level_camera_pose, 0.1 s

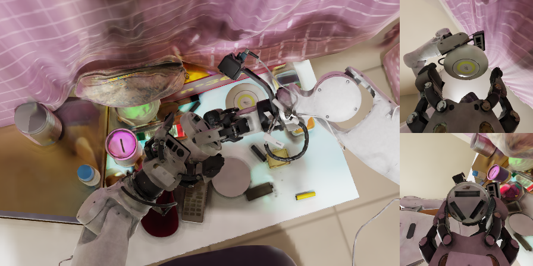R 1 1027 216, -94 29 -20, 18 89 42, 88. L -2 1025 208, 71 -44 55, -71 -41 57, 110. Camera 1288, 0 98 21, 100 0 0
R500757304406529480518589542088 L500756302571456555429459557110

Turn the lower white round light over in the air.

R500756303407533482518582555048
